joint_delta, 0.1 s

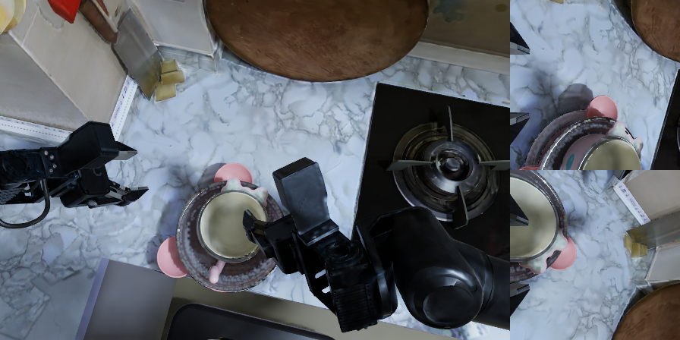R joints -45 -38 67 -136 -108 40 -69, 307 40 164, 47 49 -74, 62 -77 -12, 59. L joints -4 107 -35 -137 63 18 -7, 329 274 133, 40 -46 -79, -84 -52 -12, 58. Camera 167 33 782, 31 7 -95, 21 -98 0

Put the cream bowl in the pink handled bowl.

R501421466422459496496499 L500500500500500500500501
